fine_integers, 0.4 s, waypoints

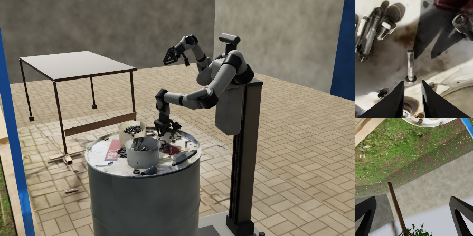R 279 -250 409, 77 -3 -63, 32 88 35, 90. L 374 -51 39, 11 -14 -98, 81 59 1, 20. Camera 919 1696 806, -32 -88 -34, -94 34 0
27883,-24990,40914,5764,21901,2294,8962,37436,-5129,3893,13472,26513,-1133,1986

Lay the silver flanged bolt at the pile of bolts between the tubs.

27883,-24990,40914,5764,21901,2294,8942,36458,-4694,2533,13620,26531,-1130,1993
